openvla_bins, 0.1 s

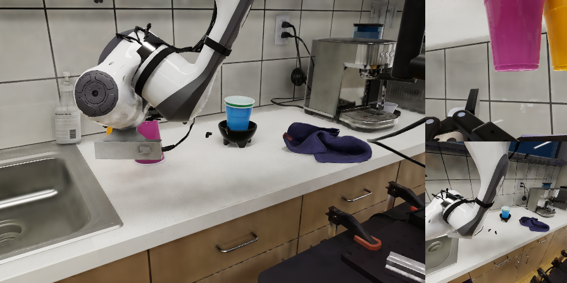R -179 -62 842, -2 3 100, -100 0 -2, 87. Camera 385, 0 -94 -35

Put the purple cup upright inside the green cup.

128 133 132 128 128 128 255
